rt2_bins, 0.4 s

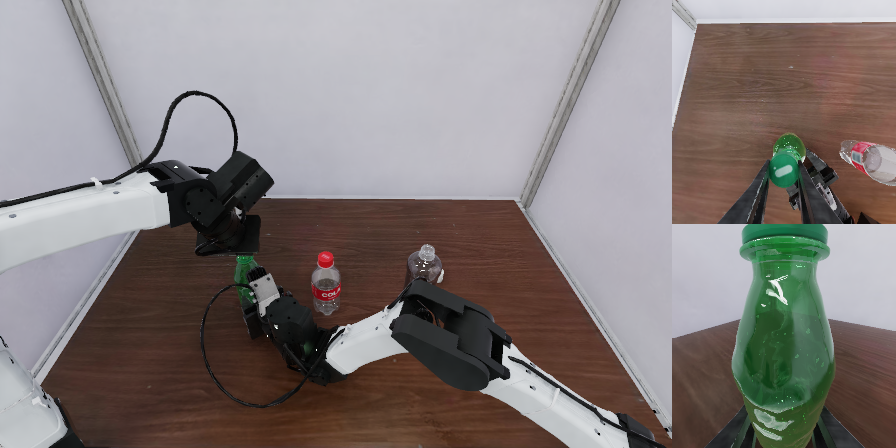R 333 184 46, 79 60 -9, 60 -80 1, 43. L 336 192 182, 57 5 -82, 4 -100 -4, 29. Camera -161 4 645, 77 0 -64, 1 -100 0

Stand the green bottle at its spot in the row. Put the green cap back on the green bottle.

0 128 128 128 128 128 128 245 128 128 129 127 128 128 255
